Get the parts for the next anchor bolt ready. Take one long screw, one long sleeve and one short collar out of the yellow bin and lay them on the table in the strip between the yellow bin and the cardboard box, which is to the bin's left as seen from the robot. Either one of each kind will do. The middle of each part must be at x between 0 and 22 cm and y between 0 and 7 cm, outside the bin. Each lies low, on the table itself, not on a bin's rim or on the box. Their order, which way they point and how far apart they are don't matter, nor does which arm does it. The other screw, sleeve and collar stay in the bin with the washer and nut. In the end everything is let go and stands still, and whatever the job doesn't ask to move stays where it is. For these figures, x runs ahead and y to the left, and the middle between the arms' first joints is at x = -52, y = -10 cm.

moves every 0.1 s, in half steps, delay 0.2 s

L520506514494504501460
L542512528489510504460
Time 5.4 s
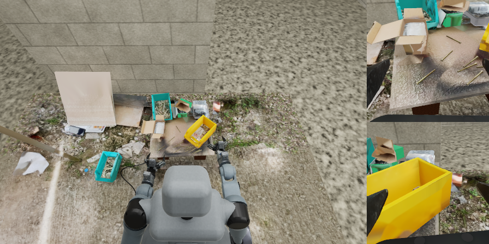C558 R558812415485525596599499516102e579808253 L456817383514528595599499486102e431792222

L556508541485516505460e462538574
L559512543480518507460e455540591
L546504537487514506460
L548508535483516505468
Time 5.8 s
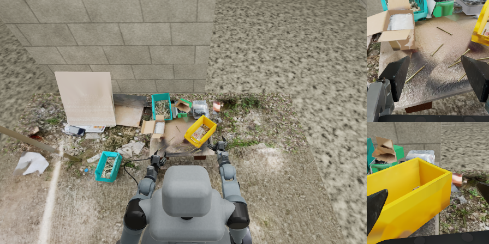C558 R558812415485525596599499516102e579808253 L464821388520539590598500479054e427797232

L554518536476522508484
L535502531487514506494e404490604
L529510528486516510500e359444639
L551522530476522508500
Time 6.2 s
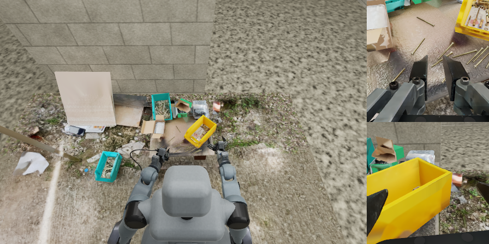C558 R558812415485525596599499516102e579808253 L473822395528551581595499467017e416800254

L545518545475524514500
L549518544473524513500e424382706
L544518547475524514500e459376692
L541518552477524514500
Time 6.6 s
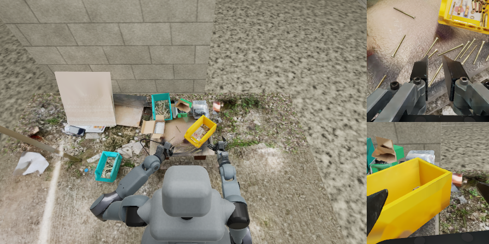C558 R558812415485525596599499516102e579808253 L485826400537566565589495454016e392784288

L541520552477522514500
L545520553479520512500e538384645
L529516544486514510500
L522516547494508513500
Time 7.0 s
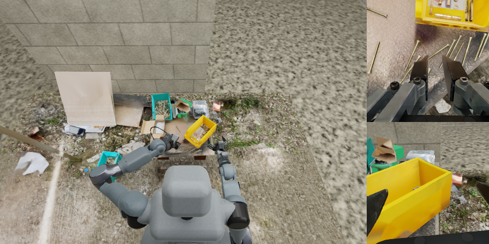C558 R558812415485525596599499516102e579808253 L496830408542579544579491440016e391762322

L537524543495508515500e564446583
L553520546499510518500e579442588
L524514537500504512500
L524514537506500511500
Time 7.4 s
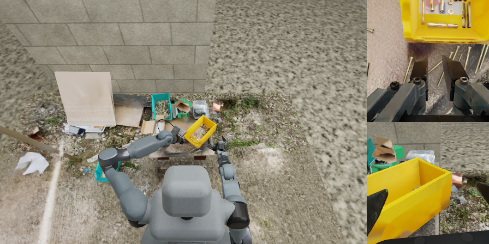C558 R558812415485525596599499516102e579808253 L505834416538585536575494434016e401749340

L535522543511498516500e567484545
L560522539515502517500e586480552
L531514532512500512500
L524520533508498512500
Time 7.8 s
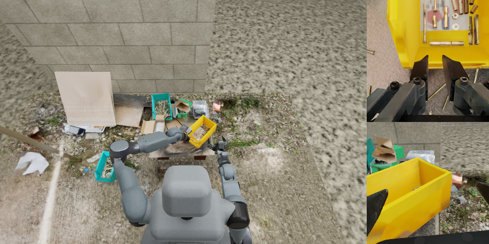C558 R558812415485525596599499516102e579808253 L514837424530586541574505433016e414745351

L534524545510498512500e577486533
L550526540510502512500e589480535
L524516537508500512500
L514516533505498507500
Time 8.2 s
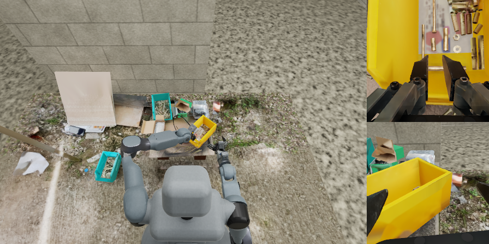C558 R558812415485525596599499516102e579808253 L522841431524585547573516434016e428743357

L513520529
L514522523e543488510
L511518520e539482509
L506510521
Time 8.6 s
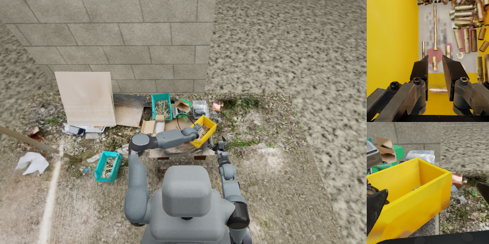C558 R558812415485525596599499516102e579808253 L527844436521585549572521434016e439743360

L503508517502498502500
L504508513
L508510510
L506512509e524492504
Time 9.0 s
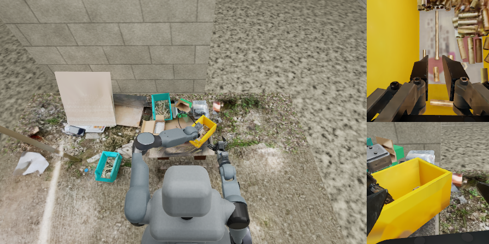C558 R558812415485525596599499516102e579808253 L529846440520584550573522435016e444741361

L506510509e524492504
L501504508
L499500506
hold
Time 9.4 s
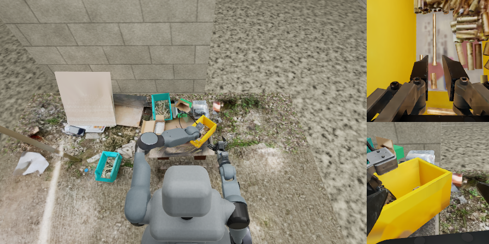C558 R558812415485525596599499516102e579808253 L531848441519585550573522435016e448741361

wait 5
L504510503
L505520505
L505526507
L502524511
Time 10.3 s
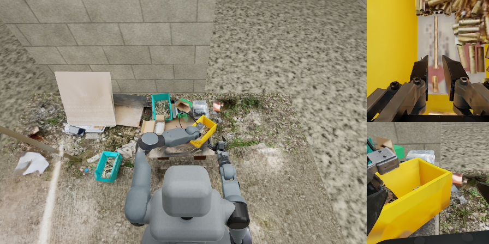C558 R558812415485525596599499516102e579808253 L531849442519584550573522435016e449741361

L500518510
L499514508
L499512506
L501510506
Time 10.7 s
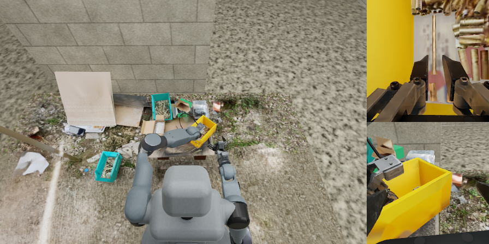C558 R558812415485525596599499516102e579808253 L532853444519585550573522435016e452744361

L501510506
L499508504
L498506502502500500483
L498504500502500500483
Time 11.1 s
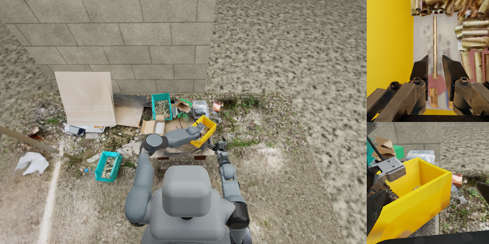C558 R558812415485525596599499516102e579808253 L532854445519585550573522435016e454745361

L498504498500500502492
L499504496500502502494
L499504496500500502494
L499504496500500500494
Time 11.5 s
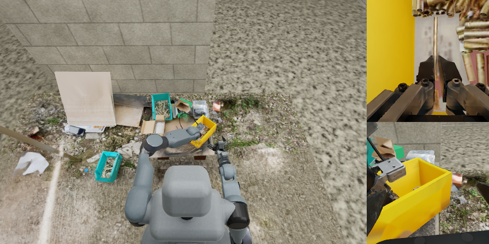C558 R558812415485525596599499516102e579808253 L532855445519584551573523435006e454745361

L499492494
L498480489
L493458482
L489440480
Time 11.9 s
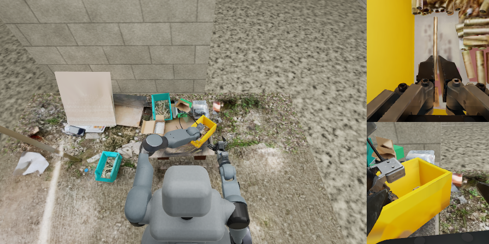C558 R558812415485525596599499516102e579808253 L532854444519584551572523435006e453745361

L488440479
L490446478
L494468487
L503486496
